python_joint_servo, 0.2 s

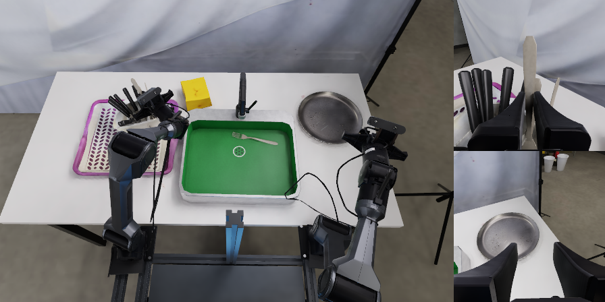R joints -18 44 -39 -3 30 4, 240 -422 288, 77 -39 -50, -44 -90 1, 39. L joints -26 121 -68 -80 -65 43, 495 297 167, 73 66 -18, 67 -74 1, 10. Camera -170 3 974, 47 -1 -88, -2 -100 0
right.servo_j([-0.314, 0.775, -0.676, -0.061, 0.521, 0.065])
right.gripper.move(0.039)
left.servo_j([-0.459, 2.105, -1.191, -1.390, -1.141, 0.755])
left.gripper.move(0.010)

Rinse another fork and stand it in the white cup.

right.gripper.move(0.040)
left.servo_j([-0.473, 2.125, -1.170, -1.363, -1.154, 0.705])
left.gripper.move(0.000)
